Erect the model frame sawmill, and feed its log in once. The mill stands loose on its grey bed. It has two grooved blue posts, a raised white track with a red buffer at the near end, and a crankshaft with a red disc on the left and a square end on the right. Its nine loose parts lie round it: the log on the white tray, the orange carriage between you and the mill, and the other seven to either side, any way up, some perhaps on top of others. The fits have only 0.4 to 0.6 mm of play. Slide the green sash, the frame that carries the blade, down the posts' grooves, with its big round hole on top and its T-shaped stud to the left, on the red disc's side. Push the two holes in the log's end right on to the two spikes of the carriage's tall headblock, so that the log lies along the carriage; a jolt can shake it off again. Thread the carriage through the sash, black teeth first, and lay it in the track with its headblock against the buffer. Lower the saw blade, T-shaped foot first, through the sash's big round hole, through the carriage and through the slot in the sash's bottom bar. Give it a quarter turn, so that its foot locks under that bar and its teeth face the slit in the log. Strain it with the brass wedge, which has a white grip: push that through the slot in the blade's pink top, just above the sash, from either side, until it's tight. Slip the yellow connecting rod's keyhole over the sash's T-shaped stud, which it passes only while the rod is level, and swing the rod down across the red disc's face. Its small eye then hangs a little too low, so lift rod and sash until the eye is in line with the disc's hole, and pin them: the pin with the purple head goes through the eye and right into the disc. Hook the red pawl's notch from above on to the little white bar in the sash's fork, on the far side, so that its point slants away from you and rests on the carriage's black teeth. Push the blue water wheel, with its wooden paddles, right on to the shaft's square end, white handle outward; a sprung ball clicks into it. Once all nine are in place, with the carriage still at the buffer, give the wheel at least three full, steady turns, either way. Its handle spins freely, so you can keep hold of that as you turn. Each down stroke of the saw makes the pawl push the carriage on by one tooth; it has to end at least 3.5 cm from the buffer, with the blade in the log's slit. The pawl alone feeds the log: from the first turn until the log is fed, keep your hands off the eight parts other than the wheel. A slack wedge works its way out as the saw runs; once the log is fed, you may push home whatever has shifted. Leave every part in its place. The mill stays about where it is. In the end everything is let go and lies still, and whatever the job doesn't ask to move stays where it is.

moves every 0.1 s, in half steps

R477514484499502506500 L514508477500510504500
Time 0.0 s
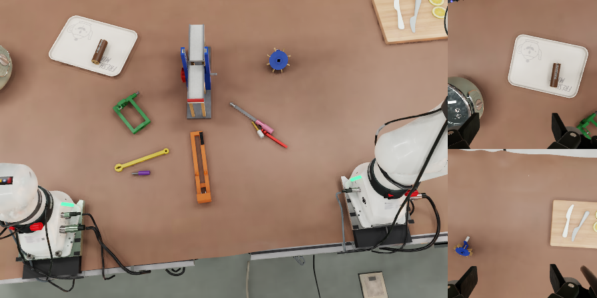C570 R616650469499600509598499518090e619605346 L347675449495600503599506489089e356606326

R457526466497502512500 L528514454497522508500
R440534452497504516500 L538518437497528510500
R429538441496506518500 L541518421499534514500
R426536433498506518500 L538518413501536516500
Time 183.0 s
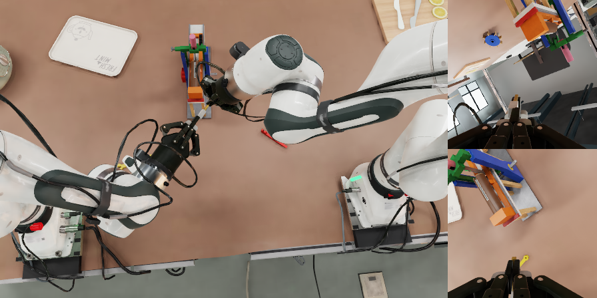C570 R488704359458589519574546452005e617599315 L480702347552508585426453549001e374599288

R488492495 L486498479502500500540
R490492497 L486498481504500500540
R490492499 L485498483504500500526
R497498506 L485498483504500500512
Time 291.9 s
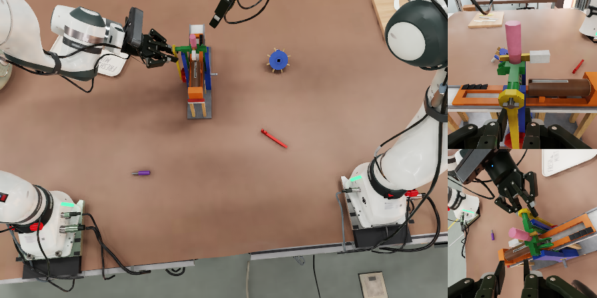C570 R491696418444572458519561577027e595613352 L459727413584554502502501400026e372609331

R499508442505496488533 L476486502
R499512416508496483533 L466478501
R503514400510496479520 L462472497496500498500
R507514394510498475506 L459470492494500499500
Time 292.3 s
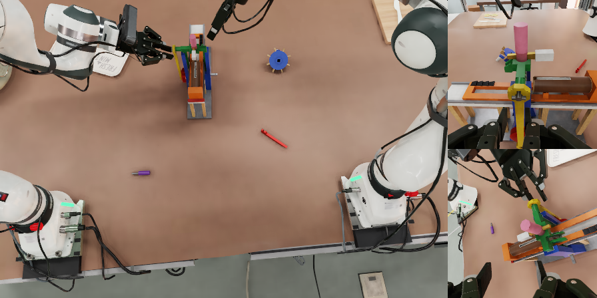C570 R489698408450576458519556580060e595610347 L455725415584553505505502400026e371608329

R511516397510498475500 L459470488492500499500
R513518399512498475500 L461474484486496503500
R511522403514498475500 L463476483480492504500
R508524406516498475500 L467476483476490504500
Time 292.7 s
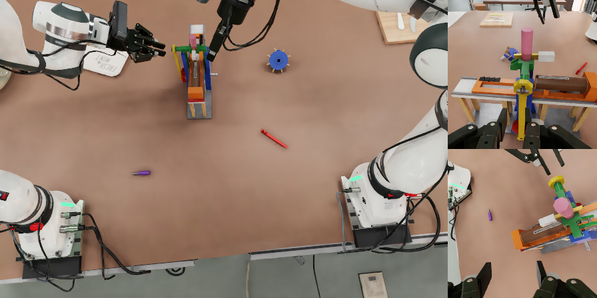C570 R490701392460584462522549584060e597606338 L449721415584554507510498400026e369606325

R500526408518496476500 L470478481473486506500
R492526409520496478500 L470480481471484507500
R488526413522496480500 L472484481471484507500
R475528419522494482500 L469486483471482509500
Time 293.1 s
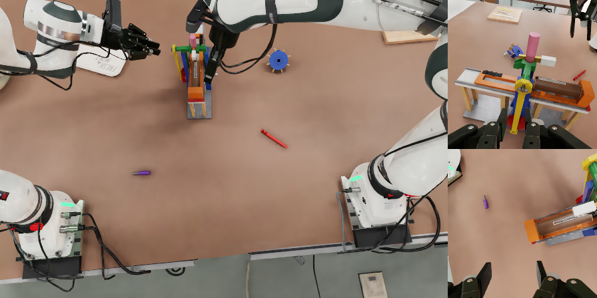C570 R487705378470590469522538590060e598604332 L446718414583556508519486403026e367604320

R464530427524494484500 L469486485471480509500
R456530432523494486500 L469486487471480509500
R445532439521494490500 L469486485471480509500
R437536444519494492500 L469486485471478511500
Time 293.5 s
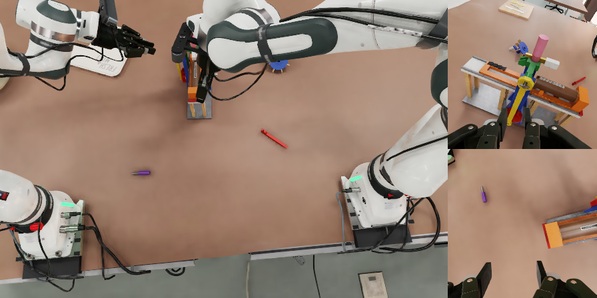C570 R482709366477595478518526595060e596604329 L442716413580559510530474408026e366602316

R430540450519494494500 L467486485471478511500
R424546455516494495500 L469486485471478511500
R418550457514494497500 L469484483471480509500
R411548458512496497500 L469484485471480509500
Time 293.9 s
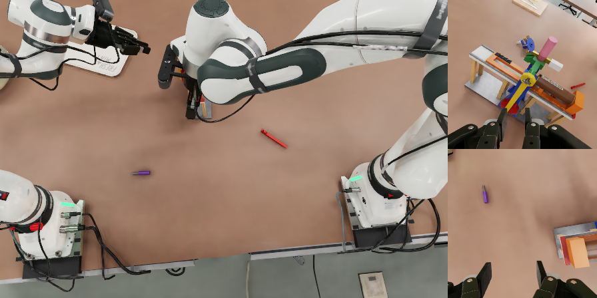C570 R475714358479597485513518598060e592605329 L439714411578562511540465415026e365601312

R407548460512496499500 L467486485471478509500
R405548459510496501500 L467486487471478511500
R405550459510496501500 L467486485473478512500
R405552459508496501500 L469484485473478512500
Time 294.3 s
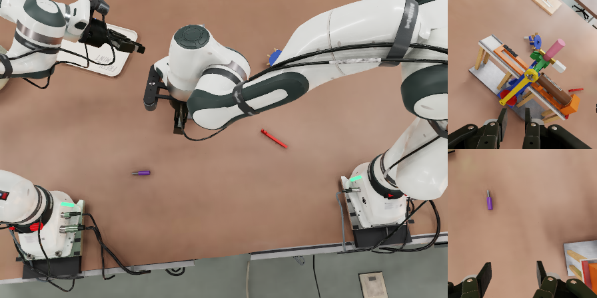C570 R464722349479597491507511599060e584609330 L435711409574566511551454427026e364599307

R405554459508498501500 L469484485473478512500
R407556460508498503500 L467484485473478512500
R409560460508498503500 L467484487473478510500
R411562458506498503500 L467484487471478509500
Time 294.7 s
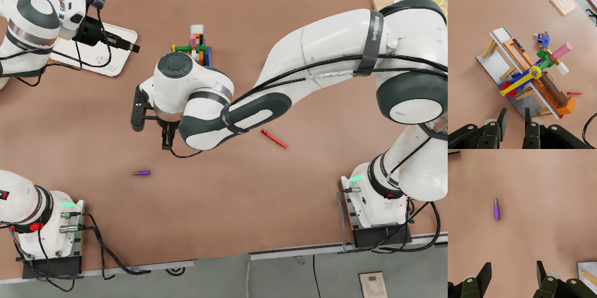C570 R454730341478597494503507600060e575614330 L431709408571570511561448440026e362599302

R413562460506498503500 L467484487471478509500
R413564462506500503500 L469484485471478509500
R415566462508500503500 L472482481471478509500
R415568462508500503500 L472482479471480509500
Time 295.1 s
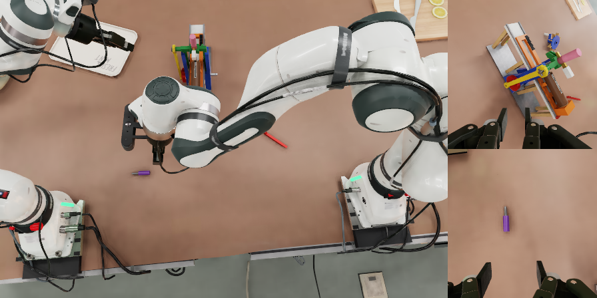C570 R447737334477597496499504600060e568620330 L427707407567573511568444453026e362598299

R421570463506500505500 L472482479471480509500
R426566469506500505500 L474484482473482508500
R436558478 L475486484475484508500
R443550485 L479490486479488508500
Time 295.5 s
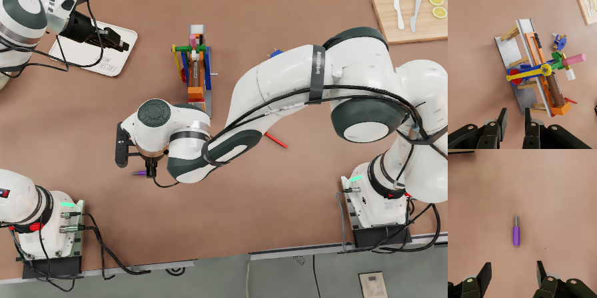C570 R440746327475597497495502600060e560627328 L424705405565576509574441467026e361598296

R449540491504504502500 L481492486481490508500
R458526498504506502500 L487494489485494507500
R465516505502506502500 L485492489481490506500
R471510509502508500500 L481490488479488508500
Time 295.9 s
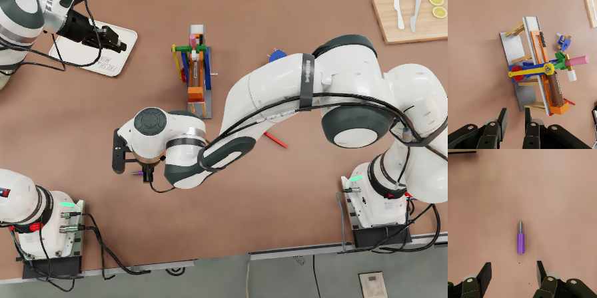C570 R436751324475597498494501600060e556631327 L422704404563577507576440477026e361598295

R475506512502508500500 L477488488477484510500
R477508510502508500500 L479486490479486508500
R479510510502508500500 L481484490477484510500
R483510507 L481484490473482510500
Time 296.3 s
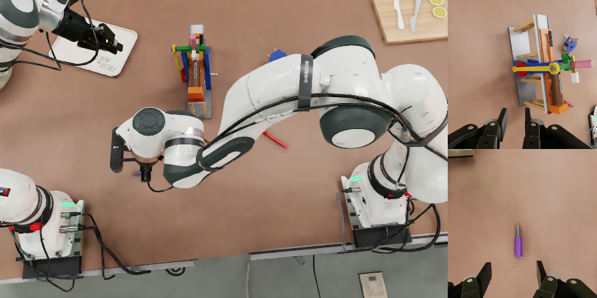C570 R434751325474597499496500600060e556632327 L420703402561579505579440489026e360598293

R488508505 L481484490471480511500
R494504503 L486486497479486508500
L492488501485494507500
R502496500 L496492504491498507500
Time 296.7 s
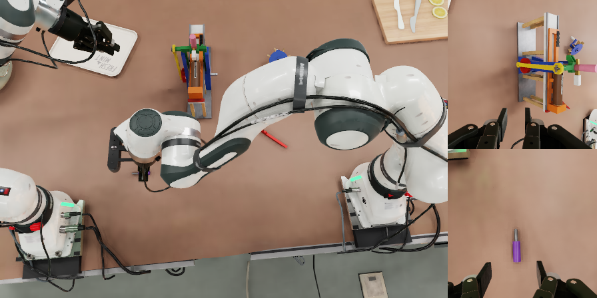C570 R433752326474597499497500600060e554634327 L418702401560580503580440500026e360598292

R504496500 L496494504493500507500
R506496499 L495494506493500505500
R506498499 L497492506493502505500
R506498501 L497492506495502506500
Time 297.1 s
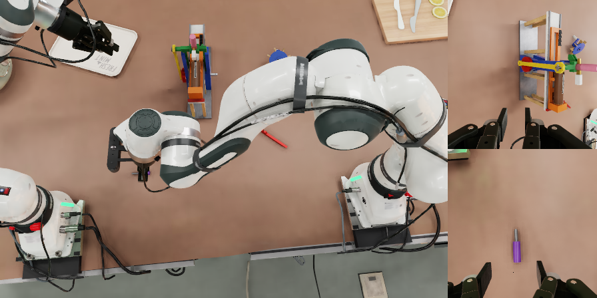C570 R433752326474597499497500600060e554634327 L418701401558581502581442501026e360598292

R506498501 L499496506
R506498501 L501502506
R506498501 L502506504
R506498501 L502508502
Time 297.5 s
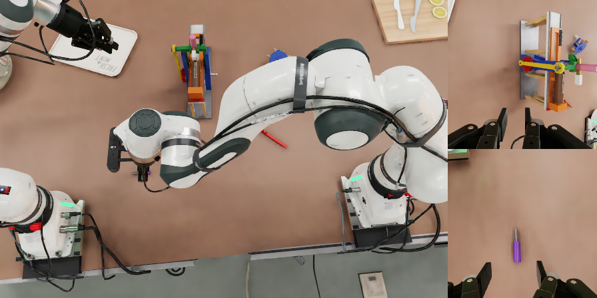C570 R433752326474597499497500600060e554634327 L418700401557582501582443501026e361598292

R506498501 L502508502
R506498501 L502506504
R506498501 L502502502
R506498501
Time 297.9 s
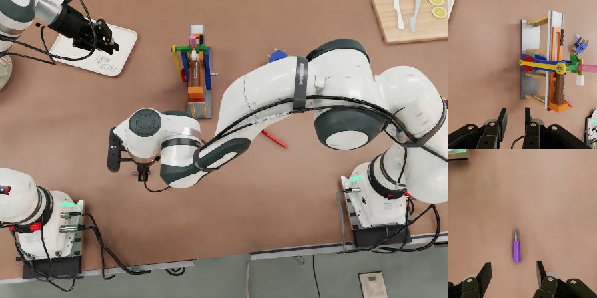C570 R433752326474597500497500600060e554634327 L418701401557582500582443502026e361598293

R506498499
R504498498
hold
hold
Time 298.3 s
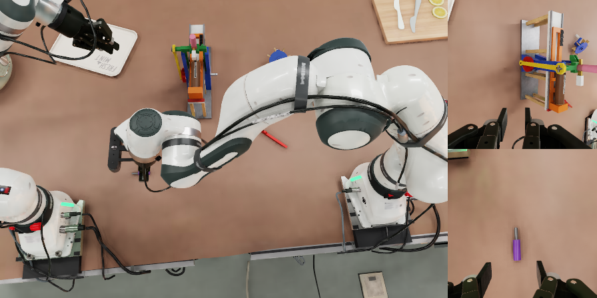C570 R433751326474597500497500600060e555633327 L418701402557582500582443502026e361598294

hold
hold
hold
R528504502498500500473
R558508507498500500473
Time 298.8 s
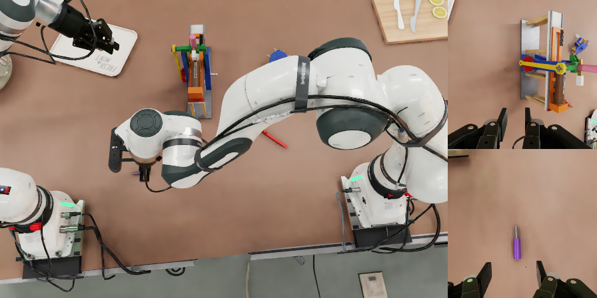C570 R435752326475597500497500600052e555633327 L418701402557582500582443502026e361598294

R570508508498500500474
R563518510498500502490
R551526509
R504530504
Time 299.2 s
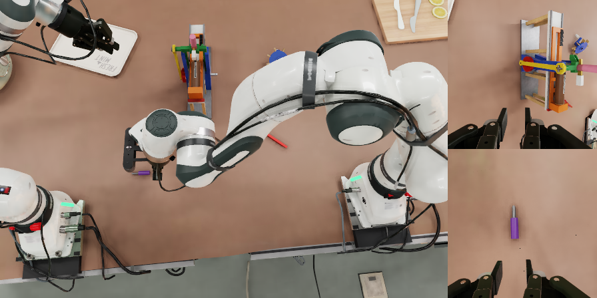C570 R443754327476597500497500600033e558629327 L418701402557582500582443501026e361598294

R462534501
R422532497
R396534493497498506500
R402534493
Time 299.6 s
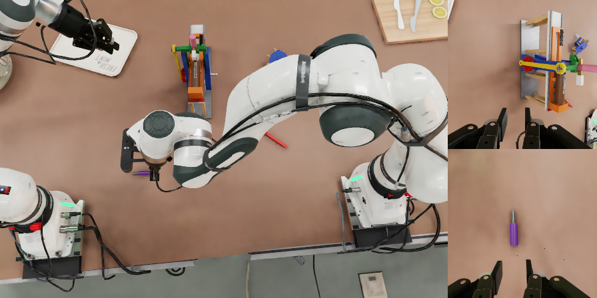C570 R440757327475597499498500600033e556631327 L418701402557582500582443501026e361598294

R406538492
R414538494500496502500
R428532498
R440534501
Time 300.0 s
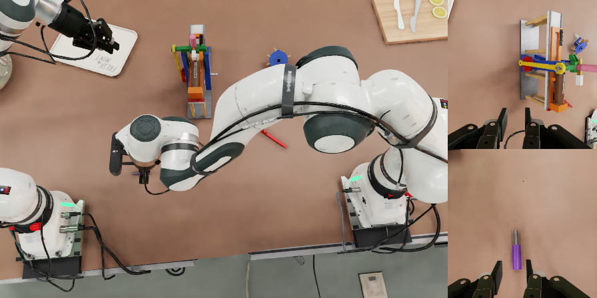C570 R431761325475597499498501600033e550640327 L418701402557582501582443501026e361598293

R454536502
R462540503
R468538503
R468534503
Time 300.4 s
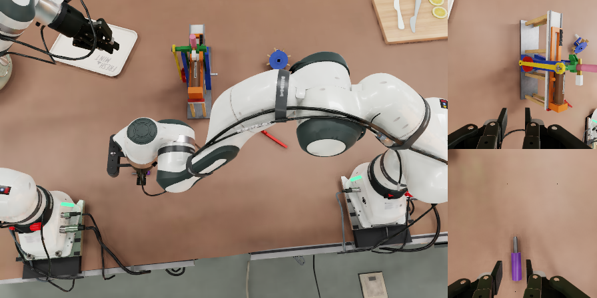C570 R429765325475597499498501600033e548644327 L418701402557582501582443501026e361598293

R470530503
R470526503
R472524501
R472522501
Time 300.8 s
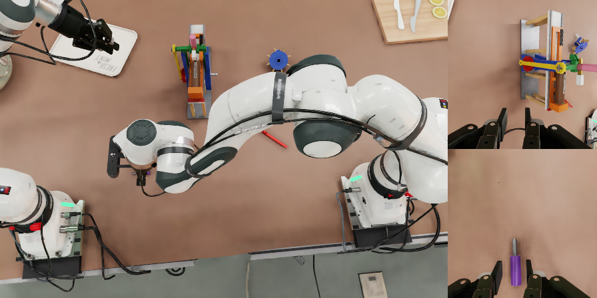C570 R428767325475597499498501600033e547646327 L418701401557582501582443501026e361598293

R472520501
R474520504
R474518504
R474518504
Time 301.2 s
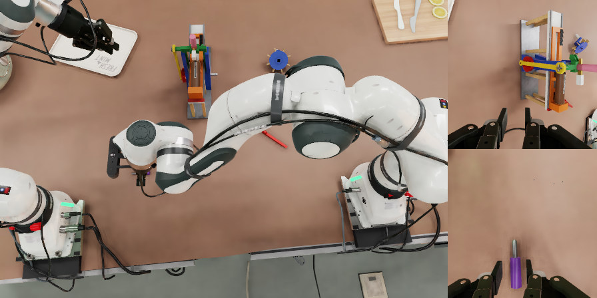C570 R427768325475597499498501600033e547647327 L418701401557582501582443501026e361598293

R476518502
R476518502
R476516502
R476516502
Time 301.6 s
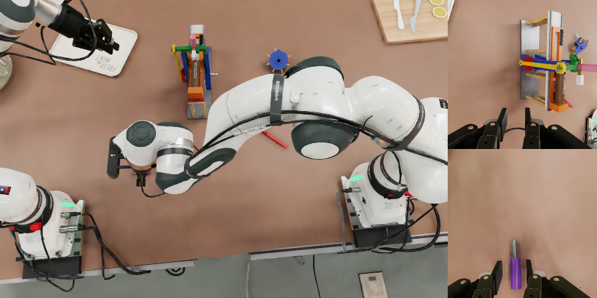C570 R427768325475597499498501600033e546648327 L418701401557582501582443501026e361598293

R476514504
R476514504
R478512504
R480508502
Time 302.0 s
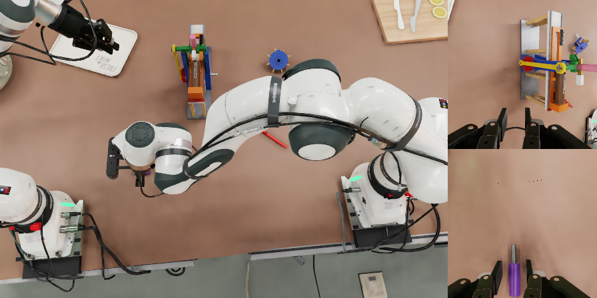C570 R426770326475597499497500600033e546650327 L418701401557582501582443501026e361598293

R486502501
R494500499
hold
R504498500
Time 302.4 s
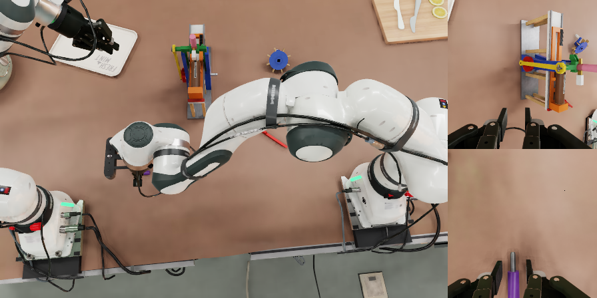C570 R424770326474596499496500600034e545652327 L418701401557582501582443501026e361598293

R506498501
R506498501
R506498501
R506498501
R506498501
R506498501
R506498501
R506498501
R506498501
R506498501
R506498499
R504498498
R504496498
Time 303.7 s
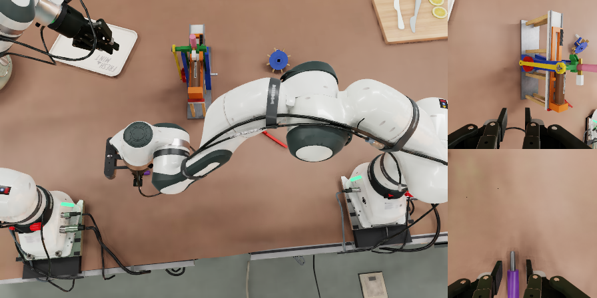C570 R424770326474597499496500600034e545651327 L418701401557582501582443501026e361598293

R504494498
R504494498
R502494498
R502494498
R500494498
R500494498
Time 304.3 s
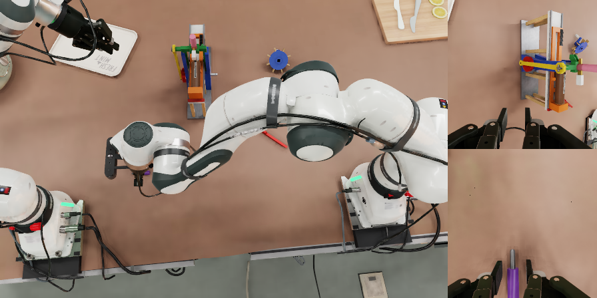C570 R424770326475597499496500600034e545651327 L418701401557582501582443501026e361598293

R500496498
hold
hold
hold
